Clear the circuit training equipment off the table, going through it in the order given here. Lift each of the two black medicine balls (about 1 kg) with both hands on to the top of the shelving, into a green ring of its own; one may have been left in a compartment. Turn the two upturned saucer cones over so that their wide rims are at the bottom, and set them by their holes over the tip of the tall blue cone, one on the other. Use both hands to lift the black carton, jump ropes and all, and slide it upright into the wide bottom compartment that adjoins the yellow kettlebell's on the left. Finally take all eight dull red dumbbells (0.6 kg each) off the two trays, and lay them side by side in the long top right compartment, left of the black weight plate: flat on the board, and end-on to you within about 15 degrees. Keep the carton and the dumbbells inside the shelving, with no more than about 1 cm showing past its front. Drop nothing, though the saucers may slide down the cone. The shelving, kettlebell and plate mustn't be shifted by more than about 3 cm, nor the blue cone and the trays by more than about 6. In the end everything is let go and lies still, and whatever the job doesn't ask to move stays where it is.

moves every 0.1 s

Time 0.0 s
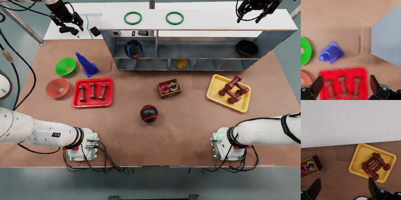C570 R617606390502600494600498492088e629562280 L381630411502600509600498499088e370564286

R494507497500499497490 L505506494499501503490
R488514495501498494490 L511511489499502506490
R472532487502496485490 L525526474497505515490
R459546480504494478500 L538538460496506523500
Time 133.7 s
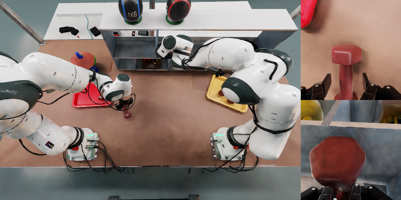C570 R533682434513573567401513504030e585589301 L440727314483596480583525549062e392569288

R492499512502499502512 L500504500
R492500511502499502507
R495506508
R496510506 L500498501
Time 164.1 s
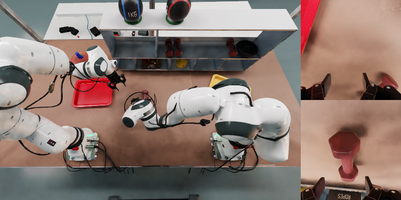C570 R480716335516573566401512510076e565597276 L436711353527594479584489554063e382567290

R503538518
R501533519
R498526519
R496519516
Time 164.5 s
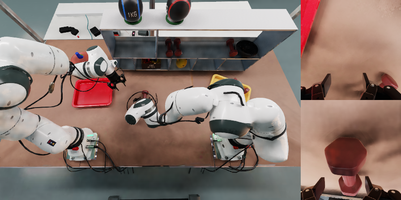C570 R483724338517574565402513511076e563601278 L436711353527594479584489554063e382567290

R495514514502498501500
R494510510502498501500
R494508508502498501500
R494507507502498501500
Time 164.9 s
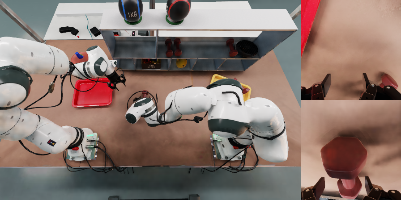C570 R483726340517574565401513511076e563602279 L436711353527594479584489554063e382567290

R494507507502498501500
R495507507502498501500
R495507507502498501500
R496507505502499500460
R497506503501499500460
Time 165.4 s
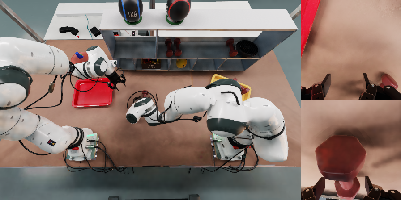C570 R482727342516573567401512510068e562603279 L436711353527594479584489554063e382567290

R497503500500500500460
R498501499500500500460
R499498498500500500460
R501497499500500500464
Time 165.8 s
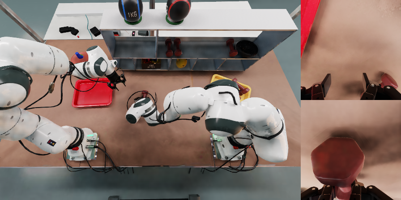C570 R481728342516572567401513510027e561605279 L436711353527594479584489554063e382567290

R500498498500500501474
R500498498500500500474
R500498498500500500474
R500498498
R500498499
R500498498
R500498499
R500493499
R500488499
R500476498
R500463498
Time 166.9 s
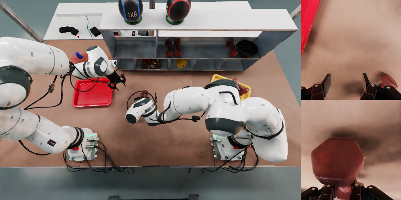C570 R481728341516573567401512510027e562604280 L436711353527594479584489554063e382567290

R501459499
R504456502
R508464503
R512472502500500497490
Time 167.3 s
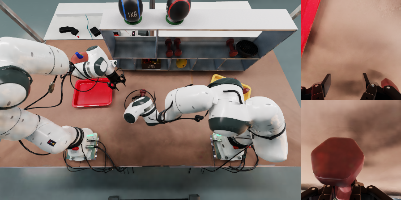C570 R477721341513573567401508510027e563602279 L436711353527594479584489554063e382567290

R515480501500500496490
R516483500499500495490
R515484500500500495490
R514483500500500496490
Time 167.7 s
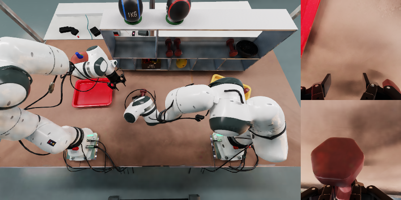C570 R479720342514573567401510510027e564601279 L436711353527594479584489554063e382567290

R512483499500500496490
R509486498
R506492498
R503498498
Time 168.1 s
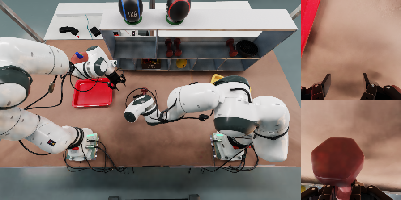C570 R481715342516573567401512510027e566597279 L436711353527594479584489554063e382567290

R500502499
R498504499
R497504500
R496503501
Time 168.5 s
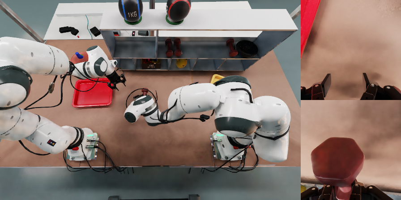C570 R482716341516573567401513510027e566597279 L436711353527594479584489554063e382567290

R497503502
R497503503
R497503503
R497503503
R496502502
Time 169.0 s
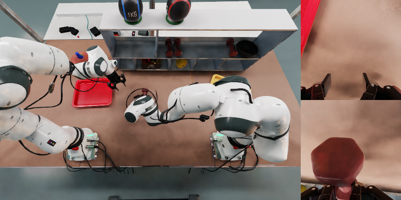C570 R482716341516572567401513510027e566597278 L436711353527594479584489554063e382567290

R496501501
R495501501
R496500501
R498500501
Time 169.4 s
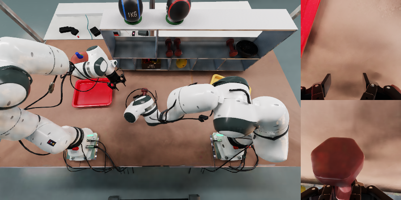C570 R481716341516572567401513510027e565598278 L436711353527594479584489554063e382567290

hold
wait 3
R507494504
R514488508
R532472519499499501490
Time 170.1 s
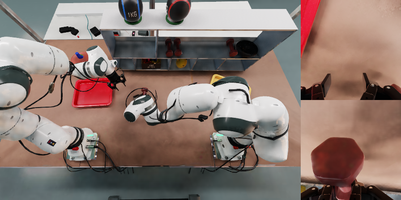C570 R482716343517572567401513511027e566597279 L436711353527594479584489554063e382567290

R548457528
R564443535498497501490
R575434538498495500490
R580430537499494500490
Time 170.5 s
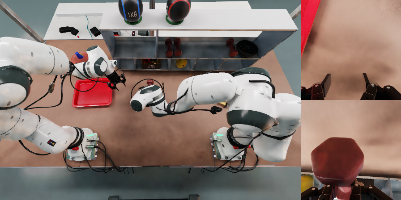C570 R495703356518572567402512513027e576586281 L436711353527594479584489554063e382567290

R581432534499493500490
R580436530499493500490
R579440529499493501490
R579447531499493501490
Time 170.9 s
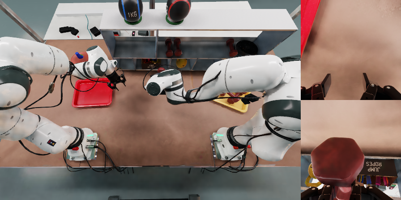C570 R517684369517573567401513511027e594572280 L436711353527594479584489554063e382567290

R580453533500493501490
R581459535500493500490
R581463535500493500490
R579464535500492501490
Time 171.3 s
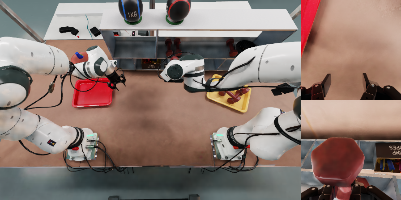C570 R541673384516573566401513510027e610565278 L436711353527594479584489554063e382567290

R578464536501492501490
R569469537501492501490
R560475539501493501490
R538490543501493501490
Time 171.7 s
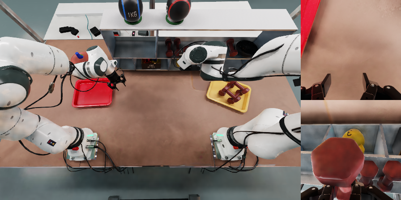C570 R563665399515574566401512508027e620562277 L436711353527594479584489554063e382567290

R519503549501494500490
R503513556501494500490
R492521566502494499490
R487525569502495500490
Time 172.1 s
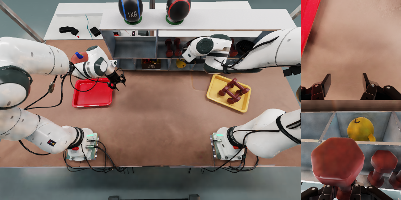C570 R570667413513573567401512507027e617565284 L436711353527594479584489554063e382567290

R487526569501496500490
R488523560500496500490e475529548
R489517552501496500490e483526541
R490514537501496501490
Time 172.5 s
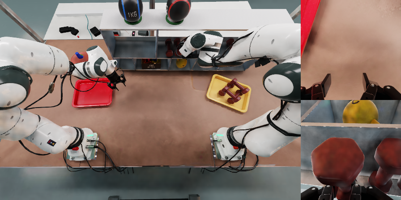C570 R569675429515573567401514507027e608573296 L436711353527594479584489554063e382567290

R491513526501496502490
R491511514500496502490
R491510507500496502490
R491506504500496502490
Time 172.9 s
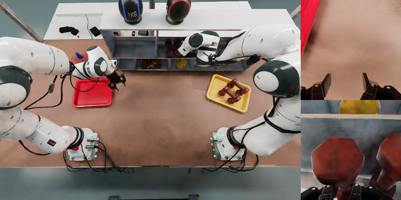C570 R569679434515573567401514506027e606576301 L436711353527594479584489554063e382567290

R492503503500496502490
R493501502500496502514
R494500502500497502513
R494499502500497502513
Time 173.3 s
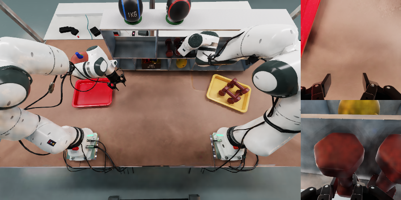C570 R568679435514572567401514506036e606577301 L436711353527594479584489554063e382567290

R494500501500497502508
R497506498499497502500
R498510495498497502500
R499511495498497501500
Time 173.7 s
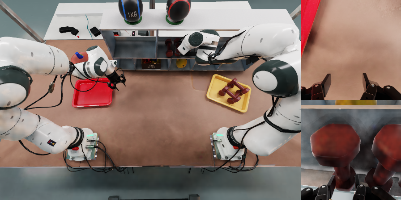C570 R567677436512572568401512505040e606577302 L436711353527594479584489554063e382567290

R500510495499497501500
R500508495
R500505497
R500502498
